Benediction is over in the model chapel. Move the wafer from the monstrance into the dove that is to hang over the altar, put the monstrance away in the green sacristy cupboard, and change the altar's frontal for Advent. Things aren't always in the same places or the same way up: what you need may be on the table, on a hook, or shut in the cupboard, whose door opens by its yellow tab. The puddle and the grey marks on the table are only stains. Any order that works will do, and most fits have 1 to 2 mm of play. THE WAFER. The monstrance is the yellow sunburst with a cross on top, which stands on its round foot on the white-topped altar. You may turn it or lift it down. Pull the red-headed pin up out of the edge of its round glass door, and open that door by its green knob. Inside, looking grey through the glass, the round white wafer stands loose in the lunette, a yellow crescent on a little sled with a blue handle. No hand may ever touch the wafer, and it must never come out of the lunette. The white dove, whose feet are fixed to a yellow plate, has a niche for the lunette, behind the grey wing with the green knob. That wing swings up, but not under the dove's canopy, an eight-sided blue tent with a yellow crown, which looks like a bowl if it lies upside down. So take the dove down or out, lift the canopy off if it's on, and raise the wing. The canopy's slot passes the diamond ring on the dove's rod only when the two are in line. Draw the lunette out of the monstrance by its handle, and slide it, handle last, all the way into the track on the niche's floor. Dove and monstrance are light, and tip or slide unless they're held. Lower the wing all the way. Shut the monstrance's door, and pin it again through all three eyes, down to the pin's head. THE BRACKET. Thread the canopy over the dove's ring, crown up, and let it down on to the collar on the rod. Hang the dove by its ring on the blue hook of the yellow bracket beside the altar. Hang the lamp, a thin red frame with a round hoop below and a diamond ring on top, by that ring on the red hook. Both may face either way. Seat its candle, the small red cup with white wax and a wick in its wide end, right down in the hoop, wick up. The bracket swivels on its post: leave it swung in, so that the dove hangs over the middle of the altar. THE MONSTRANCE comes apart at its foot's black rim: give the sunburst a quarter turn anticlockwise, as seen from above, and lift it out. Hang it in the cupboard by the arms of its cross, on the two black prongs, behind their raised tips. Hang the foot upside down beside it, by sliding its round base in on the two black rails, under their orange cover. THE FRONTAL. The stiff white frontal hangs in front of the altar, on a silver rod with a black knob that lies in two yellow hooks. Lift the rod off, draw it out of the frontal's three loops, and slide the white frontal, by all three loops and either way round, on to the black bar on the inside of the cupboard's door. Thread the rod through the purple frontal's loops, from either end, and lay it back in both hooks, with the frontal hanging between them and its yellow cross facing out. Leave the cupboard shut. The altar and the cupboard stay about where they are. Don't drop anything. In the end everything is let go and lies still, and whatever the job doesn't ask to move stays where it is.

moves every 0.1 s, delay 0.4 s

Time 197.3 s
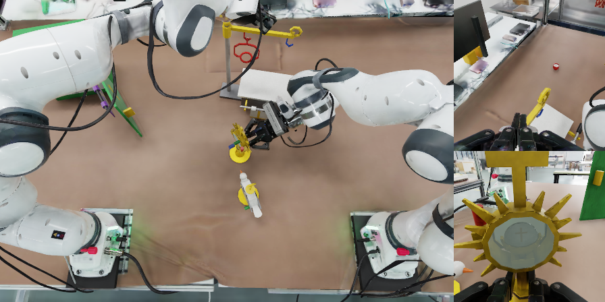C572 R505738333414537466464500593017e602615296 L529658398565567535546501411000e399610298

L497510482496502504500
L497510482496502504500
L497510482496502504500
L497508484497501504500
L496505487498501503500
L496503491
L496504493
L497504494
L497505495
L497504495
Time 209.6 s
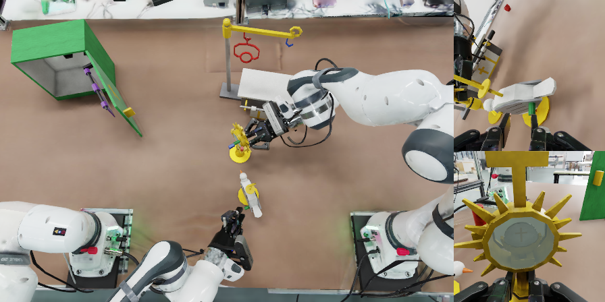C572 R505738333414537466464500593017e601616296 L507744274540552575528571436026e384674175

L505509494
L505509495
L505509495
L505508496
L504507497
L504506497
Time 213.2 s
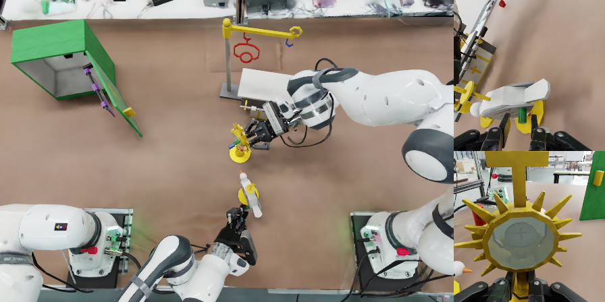C572 R505738333414537466464500593017e601616296 L510750277539554574527571435026e393672177

L503502505e506500502
L502500503e504500501
L501500502
hold
hold
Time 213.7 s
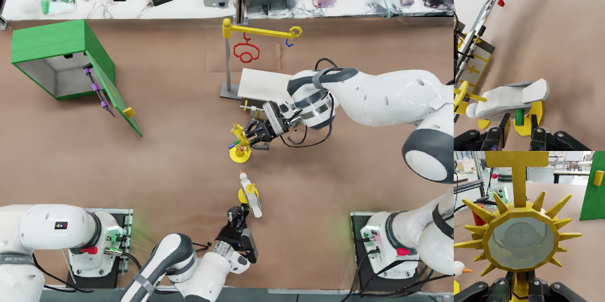C572 R505738333414537466464500593017e601616296 L511751278539554574526571435026e395672177

hold
L500500501500500500474
L500500501500500500474
L500500501500500500474
L500500501500500500489
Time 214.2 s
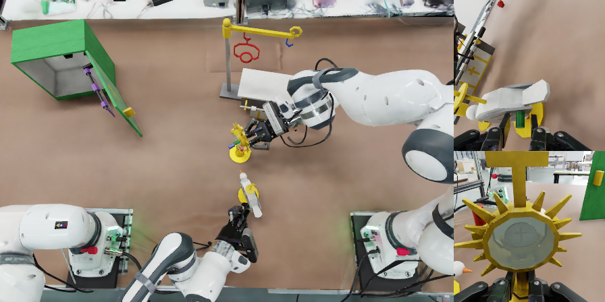C572 R505738333414537466464500593017e601616296 L512752279540554575526572435026e396672178

L500500500500500500489
L500500500500500500489
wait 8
L500496500494500498490
L500491499488500495490
L500487499482500493490
L496484501478500493490
L492483502476499494490
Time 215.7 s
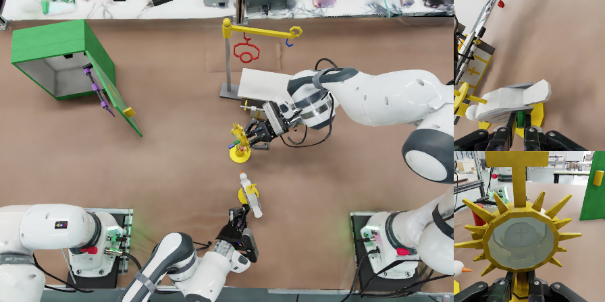C572 R505738333414537466464500593017e601616296 L512751279540554574526571435011e397671178

L490482501474499494490
L489482500474499494490
L488482499474500493490
L488482499475500493490
L489482499475501493490
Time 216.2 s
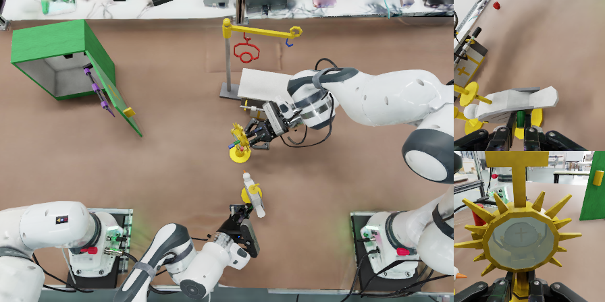C572 R505738333414537466464500593017e601616296 L515748279546561564531556423011e407652187

L489483499475501493490
L488483500476501493490
L488484501477500492490
L487485501478500492490
L487487502478500492490
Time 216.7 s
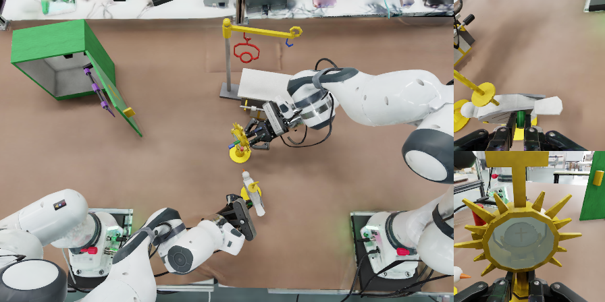C572 R505738333414537466464500593017e601616296 L514742281553572545536529411011e419619219

L487488503479500493490
L487490505479500493490e486491545
L488490505479499493490e492497537
L490492505479499493490
L491494507478499493490
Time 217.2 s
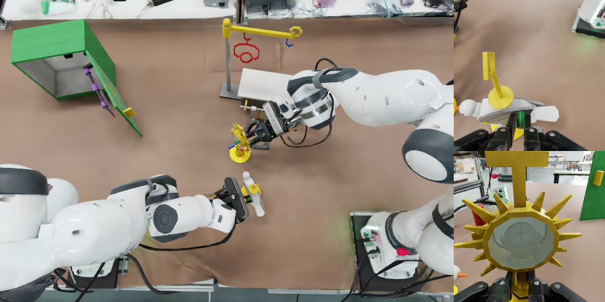C572 R505738333414537466464500593017e601616296 L513737283561576522536498407011e415605251

L494495510480498498490
L501496507487498499490
L505497504492498500490
L508500498497500500490
L508503492
